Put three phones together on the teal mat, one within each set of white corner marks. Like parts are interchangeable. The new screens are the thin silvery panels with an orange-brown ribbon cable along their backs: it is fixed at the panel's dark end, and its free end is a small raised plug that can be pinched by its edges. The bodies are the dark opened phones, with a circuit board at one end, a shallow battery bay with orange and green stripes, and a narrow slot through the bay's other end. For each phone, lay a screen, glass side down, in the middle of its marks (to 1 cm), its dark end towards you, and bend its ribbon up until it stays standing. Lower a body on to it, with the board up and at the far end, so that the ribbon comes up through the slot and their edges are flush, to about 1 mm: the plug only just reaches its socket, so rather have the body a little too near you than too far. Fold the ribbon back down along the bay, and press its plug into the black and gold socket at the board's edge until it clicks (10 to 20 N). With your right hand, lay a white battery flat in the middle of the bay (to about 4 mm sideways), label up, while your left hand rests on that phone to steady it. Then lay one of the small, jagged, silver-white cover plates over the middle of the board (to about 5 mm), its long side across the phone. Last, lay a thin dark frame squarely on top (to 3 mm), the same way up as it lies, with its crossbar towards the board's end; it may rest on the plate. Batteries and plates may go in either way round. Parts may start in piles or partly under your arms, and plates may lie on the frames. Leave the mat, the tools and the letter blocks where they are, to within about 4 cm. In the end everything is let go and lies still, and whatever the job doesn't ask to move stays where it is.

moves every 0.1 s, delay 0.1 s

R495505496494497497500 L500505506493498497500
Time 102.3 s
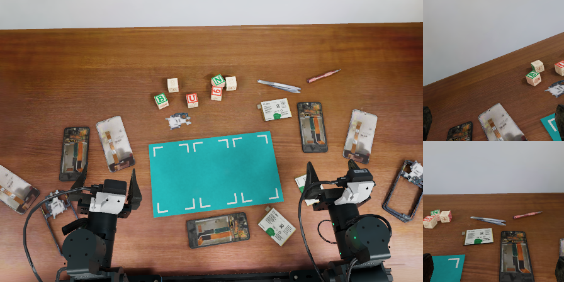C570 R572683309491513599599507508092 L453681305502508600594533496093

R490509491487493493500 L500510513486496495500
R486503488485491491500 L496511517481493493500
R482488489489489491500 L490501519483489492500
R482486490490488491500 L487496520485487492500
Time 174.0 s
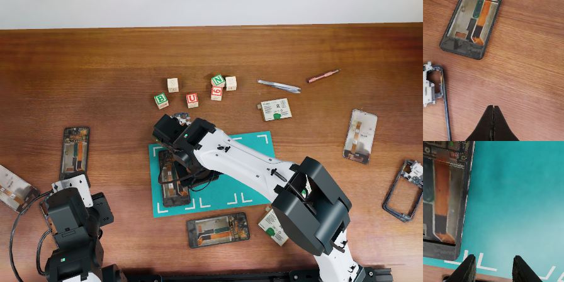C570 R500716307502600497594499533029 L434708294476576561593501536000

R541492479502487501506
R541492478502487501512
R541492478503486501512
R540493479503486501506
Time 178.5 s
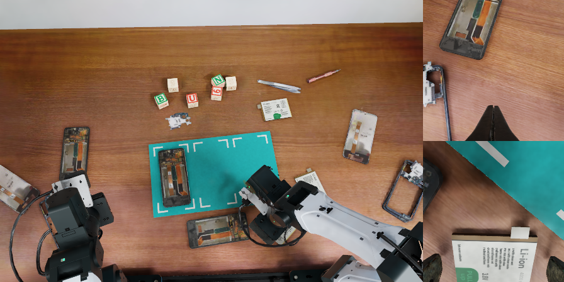C570 R545726283498600502570500571079 L434708294476576561593501536000

R501503498
R501503499
hold
hold
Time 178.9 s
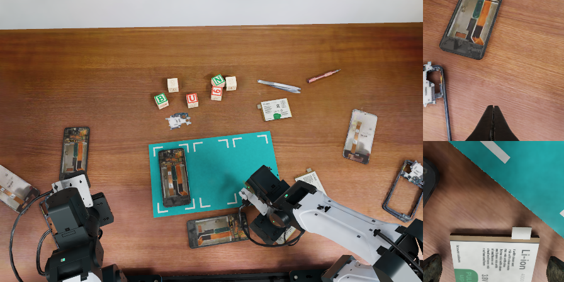C570 R546727282500600501570500571079 L434708294476576561593501536000

hold
hold
R499499500500500500473
R499499500500500500473
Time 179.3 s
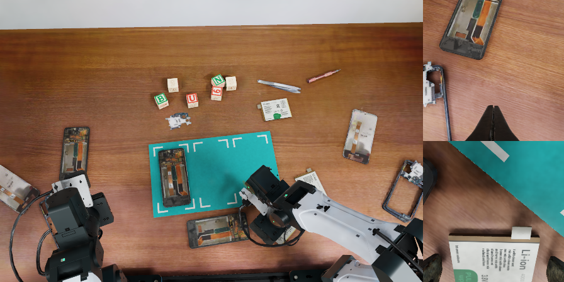C570 R546727282500600501571500571079 L434708294476576561593501536000

R499499500500500500487
R499499501500500501494
R499499501500500501494
R499499500500499501494
R499499500500499500504
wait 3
R493487508503500503500
R486476515507500506500
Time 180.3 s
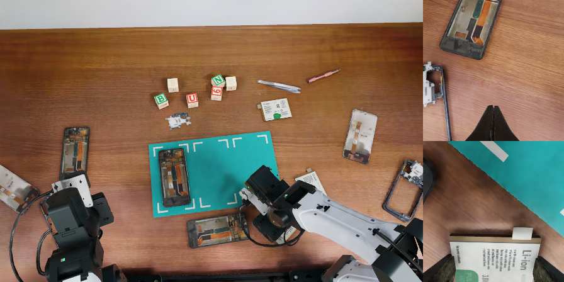C570 R546727282500600501571499570059 L434708294476576561593501536000

R485475517508500507500
R484467512505500505500
R485462503500501501500
R485468503
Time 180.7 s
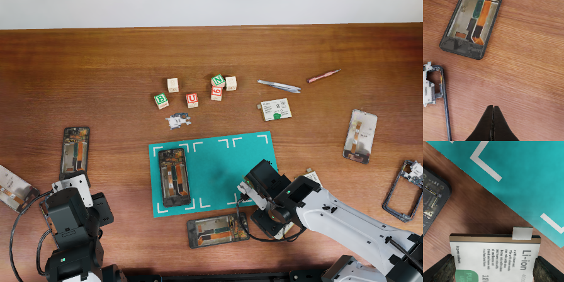C570 R544722285497600504571499570059 L434708294476576561593501536000

R472483511501507502500 L514502499500507500500
R465496514498512499500 L529503498500515500500
R469502511497512498500 L528504498500515500500
R469501513498514499500 L527507496499514500500
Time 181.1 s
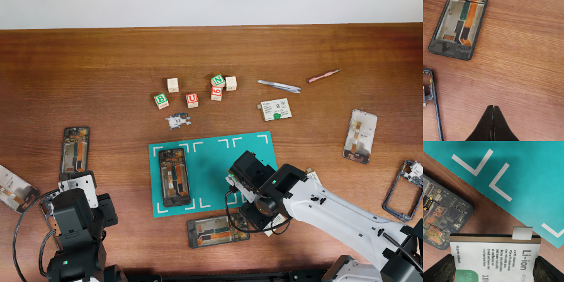C570 R536715287500600501574500567060 L439707294481575564596501528000

R465497516500515501500 L528509495498515500500
R461496518501514501500 L530509495499516500500
R460496518501515501500 L529509495499516500500
R460496518501515501500 L530509494498516500500
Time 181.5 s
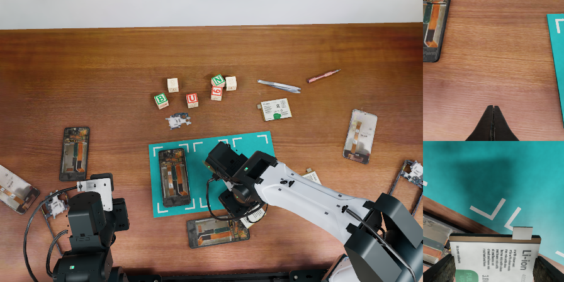C570 R526716292501600500581500559060 L447708294490574566599500514000

R462497518501515501500 L528509494498515500500
R462497518501515501500 L528511493497515500500
R460497518501515501500 L528514492496515500500
R461497517501514501500 L527515492496514501500
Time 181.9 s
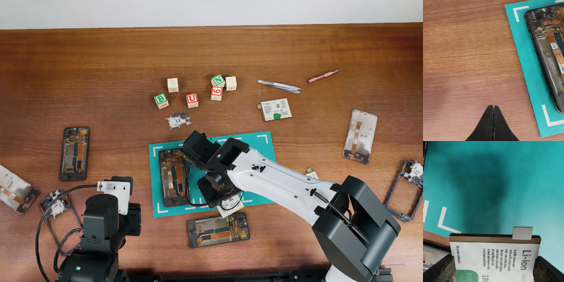C570 R514715298500600500588500547060 L457709293503575566600500495000

R460498517501514501500 L527513494497514500500
R460498517500515501500 L526509495499513500500
R461498517500514501500 L524508496499512500500
R460499517500514501500 L526509496499513500500
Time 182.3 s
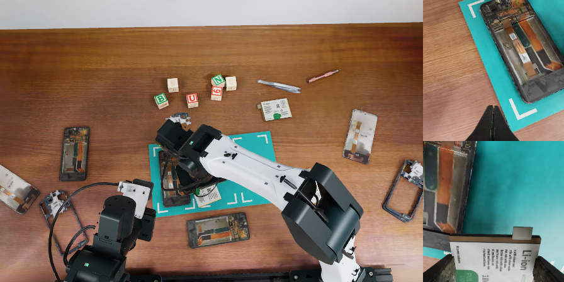C570 R500714305500600500594500534060 L468712292517575563597499475000

R460499516501514501500 L527511496499514501500
R461500515501513501500 L526511495499513501500
R469508511500511501500 L520515498499510501500
R476513508501509501500 L514518502500506500500
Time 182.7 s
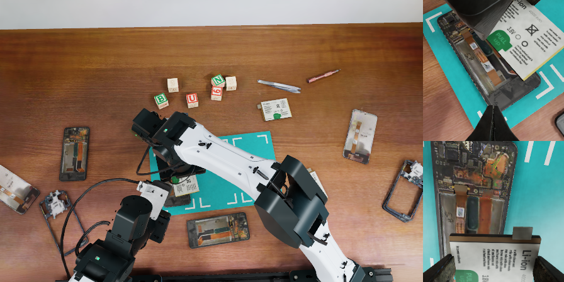C570 R488714311500600501598500522060 L478713292528574561591499460000

R483516505500508500500 L510520502499505501500
R487512501500505499500 L507518499498504501500
R491506500500503500500 L505516499499503502500
R494502499 L504514499499503501500
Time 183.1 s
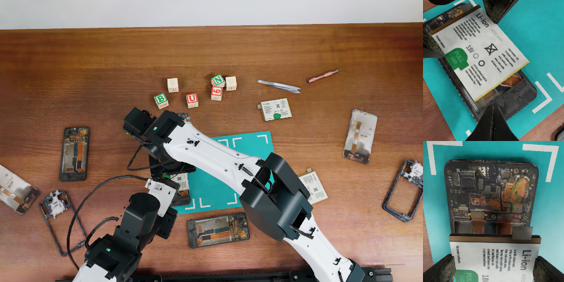C570 R483719314500600500599500515060 L481716295530573562590499457000

R495500499 L502515499
R495500499 L501514499
R495500499 L501514499499502501500
R496501498 L501513499
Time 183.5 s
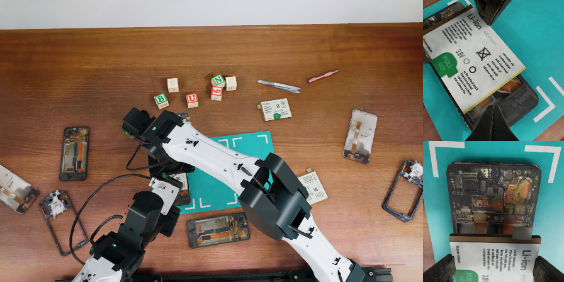C570 R483719314499600501599501514060 L483719296531572562590499456000

R498503498 L500512497
R499502499 L500509496
L499506496
L500504497
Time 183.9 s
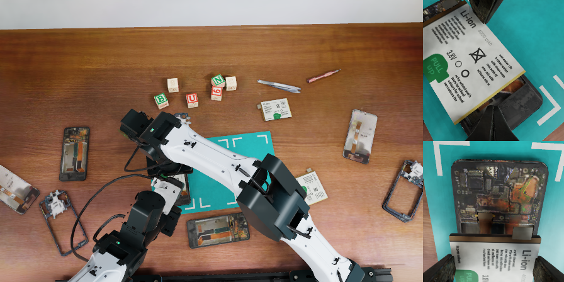C570 R482719313499600501599500514060 L483722296531573561590499456000

L500504497
L500504497
L499503496
L500502498
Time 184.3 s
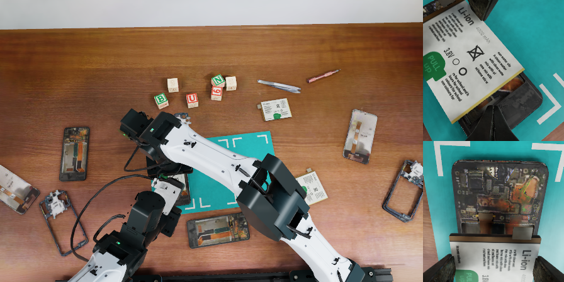C570 R482719313499600501599500514060 L483723296531573560589499455000

hold
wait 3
L498503497498500501500
L497507494496500502500
R501504498 L496508493495500502500
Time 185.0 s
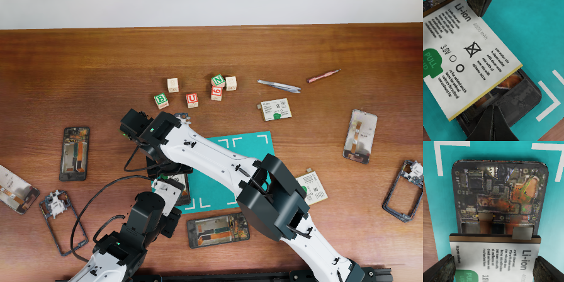C570 R482719313499600501599500514060 L483723295531574560589499454000

R502508497 L496507493496500502500
R504511495 L497505494497500502500
R505513493 L497506494497500502500
R505510493 L497506495497500502500
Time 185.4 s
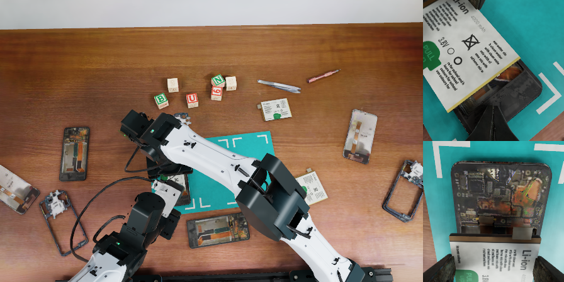C570 R482720313499600501599501514060 L482724294531576558589499454000

R504509494 L496506495497500502500
R504510496 L497505495497500502500
R505511496 L497505495497500502500
R505510495 L497505495497500502500
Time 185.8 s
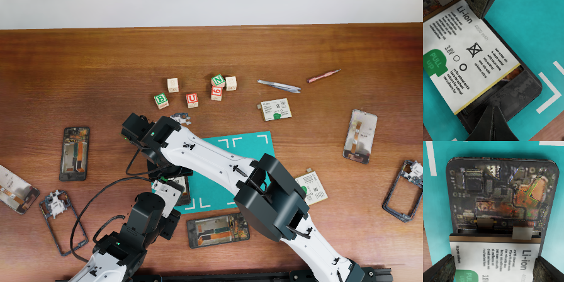C570 R482723313499600501599501514060 L482724294531576558589500454000

R505508495 L497505496497500502500
R505506496 L498504497
R505505496 L498503497
R504505496 L498503498
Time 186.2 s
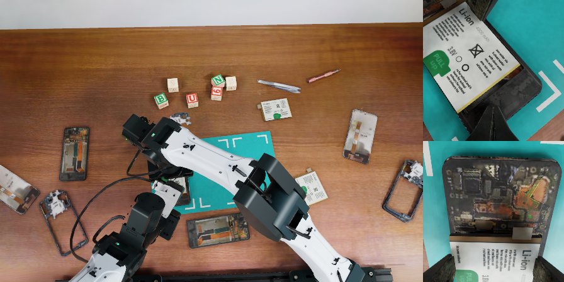C570 R482724313499600501599501514060 L482724294530576558589500454000

R505505496 L499502498
R503503497 L499502498
R502501498 L499502498
L499502499
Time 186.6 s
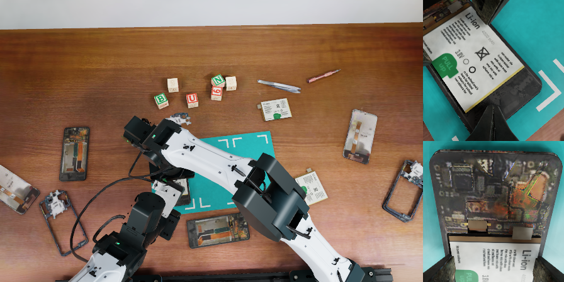C570 R483725312500600500599500514060 L482724294530576557589500454000

L499502499
L499502499
R500498500 L499502499
R500498500 L499502499
R500498500 L499502499
R500498500 L499502499
L499502499
L499502499
L499502499
L499502499
L499502499
L499502499
L499502499
L499502499
L499502499
L499502499
L499502499
R499498500 L499502499
R499497501 L499502499
R499497501 L499502499
R498497501 L499502499
R498497502 L499502499
R498497502 L499502499
R498497502 L499502499
R498497502 L499502499
R497497502 L499502499
R497497502 L499502499
R497497502 L499502499
R498498502 L499502499
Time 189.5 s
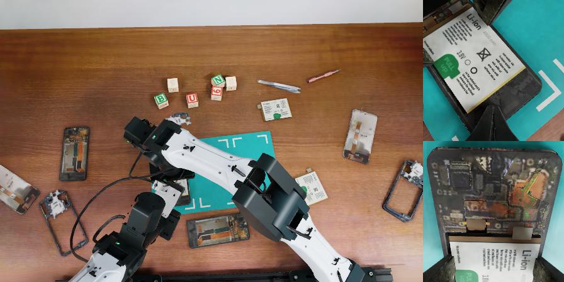C570 R483725312500600500599500514060 L482724294530576557589500454000

L499502499
L499502499
L499502499
L499502499
L499502499
L499502499
L499502499
L499502499
L499502499
L499502499
L499502499
L499502499
L499502499
R500500500501500499521 L499502499
R500500500501500499521 L499502499
